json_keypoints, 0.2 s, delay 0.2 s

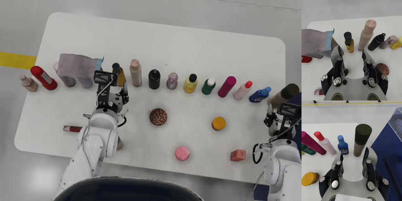R 503 -429 132, 92 -15 -37, -14 -99 4, 58. L 545 121 161, 89 -8 -46, -10 -99 -3, 55. Camera 207 -14 1067, 30 2 -95, 6 -100 0
{"right": {"points": [392.6, -411.6, 176.0, 508.3, -390.5, 130.4, 497.1, -467.8, 133.2]}, "left": {"points": [438.7, 130.5, 215.6, 541.3, 83.6, 159.9, 549.0, 158.4, 161.9]}}

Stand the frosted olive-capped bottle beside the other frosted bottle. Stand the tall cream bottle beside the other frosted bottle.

{"right": {"points": [407.8, -432.0, 174.7, 522.9, -417.3, 125.4, 506.6, -493.0, 125.5]}, "left": {"points": [467.2, 79.5, 226.8, 566.2, 31.3, 166.4, 574.2, 105.3, 166.2]}}
